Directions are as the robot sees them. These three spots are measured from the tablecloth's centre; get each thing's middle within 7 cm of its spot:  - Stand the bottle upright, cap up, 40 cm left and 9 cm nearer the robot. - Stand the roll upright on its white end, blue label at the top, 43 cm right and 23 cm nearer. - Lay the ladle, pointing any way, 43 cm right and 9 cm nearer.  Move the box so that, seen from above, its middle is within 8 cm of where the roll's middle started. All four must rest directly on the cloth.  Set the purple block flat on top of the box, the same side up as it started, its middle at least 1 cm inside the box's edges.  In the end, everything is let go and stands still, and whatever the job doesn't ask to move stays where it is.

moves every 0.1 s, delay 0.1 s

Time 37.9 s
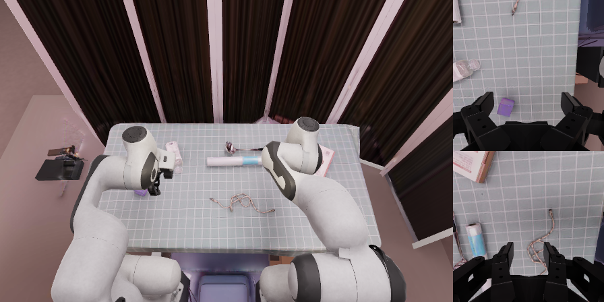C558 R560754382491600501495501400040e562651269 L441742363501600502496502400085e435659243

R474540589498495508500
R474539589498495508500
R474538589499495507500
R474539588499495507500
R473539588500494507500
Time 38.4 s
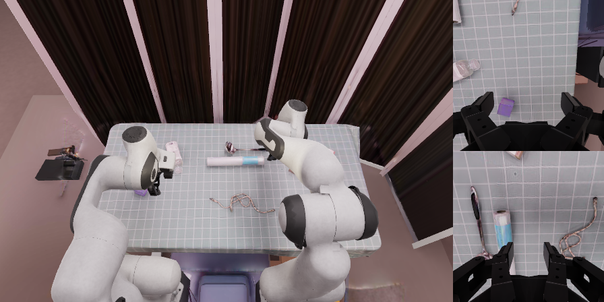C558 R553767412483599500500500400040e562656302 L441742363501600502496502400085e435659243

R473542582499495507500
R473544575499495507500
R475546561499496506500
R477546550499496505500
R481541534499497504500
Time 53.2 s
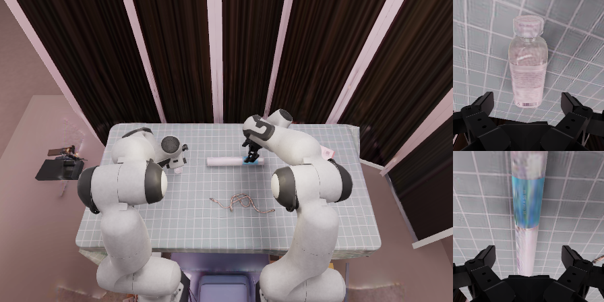C558 R527793426454589498506500400085e562672329 L439793430484588544405500468085e438663324

R494497503
R494496503
R494497502
R494497502
R495497501
R495497501
R495497501
R495498501
R495498501
R495498501
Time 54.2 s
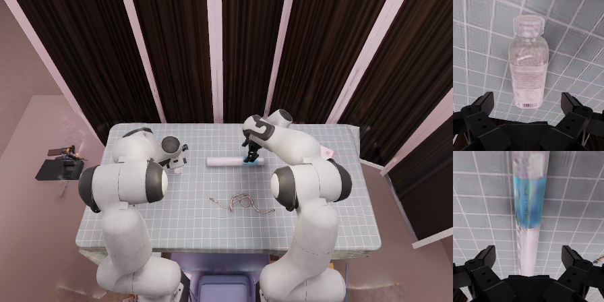C558 R526794427454589498505500400085e562673329 L439794430485588544405500468085e438664325

R495498501
R496498502
R497498501
R498499501
hold
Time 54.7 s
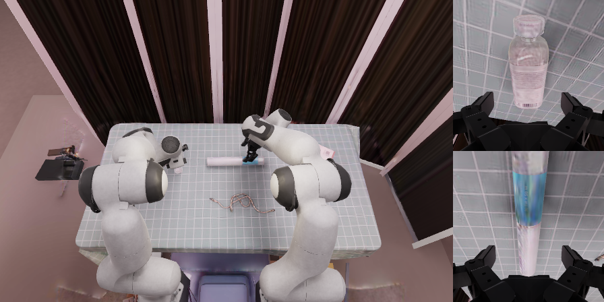C558 R525793427453588498504500400085e562673329 L439794430485588544405500468085e438664325

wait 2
R499504500 L499503501
R498508500 L498507502
R494520500 L497518506500501500500
R491530500 L496529510
R492527500 L498529510
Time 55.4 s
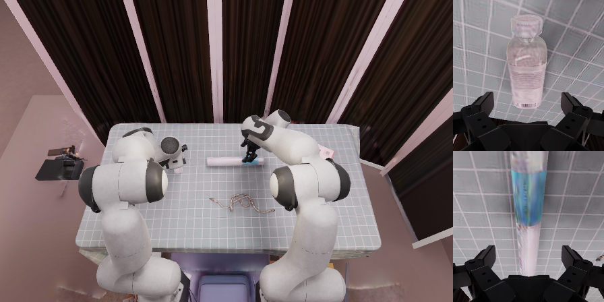C558 R524795427453588498503499400085e562674330 L438795430485588545405500468085e439664326

R492528500 L499533512
R492525501 L500532513
R493522502 L500529514
R493519502 L500526513
R494516503 L500523512
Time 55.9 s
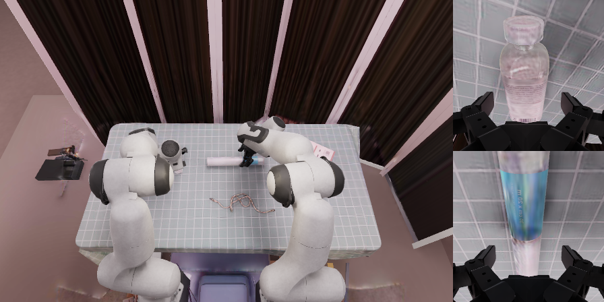C558 R522805426454589497502498400085e561678334 L437804432485588544405500468085e441670333

R495513503 L500519511
R496511503 L500517510
R496510503502498501500 L500515509
R497510502502498501500 L500514508
R497509502502498501500 L500513507
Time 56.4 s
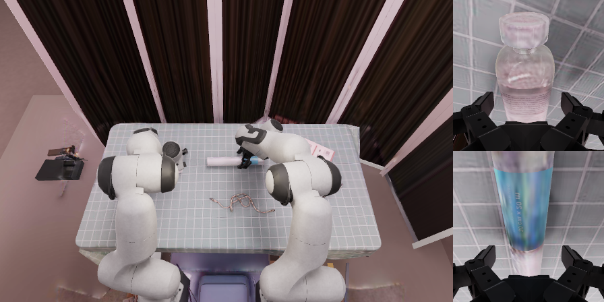C558 R520810426454589497501498400085e560681336 L436809434485588544405500468085e443674338

R497508502502498501500 L500512507
R498505502502498501500 L500510506
R498503503503498501500 L501508506
R499501503503498501500 L501507505
R499501502502498501500 L501506504
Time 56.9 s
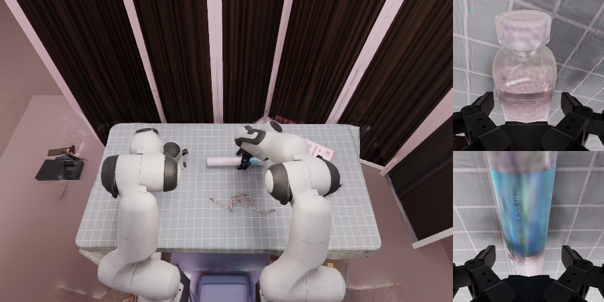C558 R519812426454589498501498400085e560682337 L436811435485588544405500468085e444676339

R499501501502498501500 L501505504
R499501501502498501500 L501505504
R499501501502498501500 L501505504
R499501501502498501500 L501505504
R499501501502497501500 L501505504
L501505503
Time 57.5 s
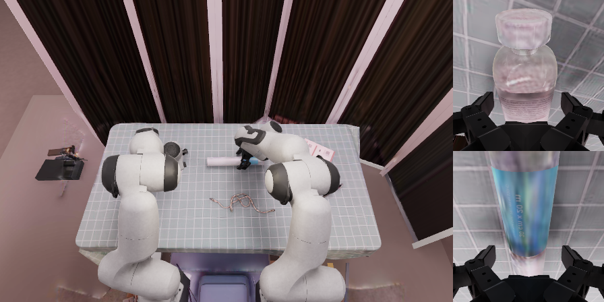C558 R519812426453588498501499400085e560682337 L436811435485588545405500469085e444676339

L501505503
L501505503
L501504503
L501504502
L501504502
